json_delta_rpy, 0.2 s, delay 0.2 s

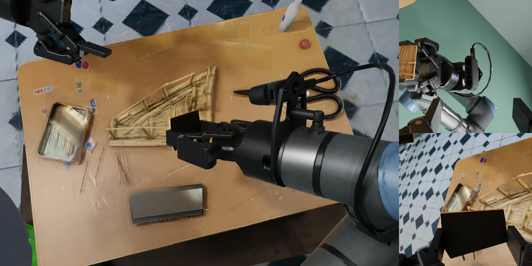R 508 -33 175, 48 68 -55, 29 -72 -63, 64. L 638 43 277, -52 -85 0, 60 -37 71, 70. Camera 344 -20 722, 28 -5 -96, -18 -98 0

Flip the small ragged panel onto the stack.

{"right": {"position": {"x": -16.9, "y": 11.7, "z": -23.2}, "rotation": {"roll": -10.0, "pitch": 7.9, "yaw": -2.4}, "grip": 0.62}, "left": {"position": {"x": 0.0, "y": 0.0, "z": -0.1}}}
